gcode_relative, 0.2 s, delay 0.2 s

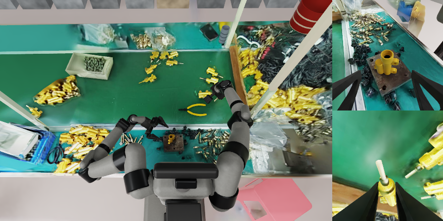R 592 -279 60, 16 -25 -95, 82 58 -1, 27. L 309 79 106, -36 -84 -41, -92 39 0, 84. Camera -114 44 1196, 46 2 -89, 2 -100 -1

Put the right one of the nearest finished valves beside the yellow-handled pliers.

T1 G91 G1 X-1.3 Y0.1 Z-1.3 A0.0 B0.0 C0.0 S0.0
T2 G91 G1 X0.0 Y0.0 Z0.0 A0.0 B0.0 C0.0 S84.0
